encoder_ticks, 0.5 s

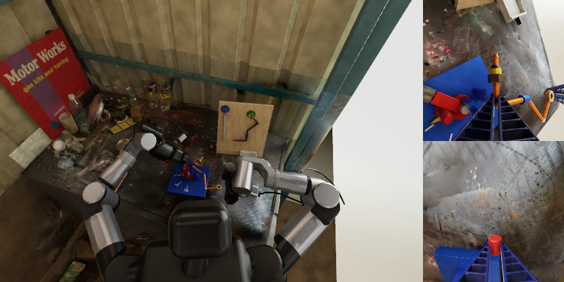R joints -94 -77 60 -127 -100 84 89, 325 -145 95, 18 4 -98, -96 23 -16, 15. L joints -90 51 -58 -65 125 72 91, 479 4 135, 4 -73 -68, -56 -58 59, 7. Camera -115 -40 1040, 63 -4 -78, -6 -100 0
974,1168,2725,599,916,3008,3063,15,1022,2634,1383,1308,3465,2869,3083,7

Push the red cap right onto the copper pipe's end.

1022,1075,2680,660,904,2956,2742,0,1022,2634,1383,1308,3465,2869,3083,0
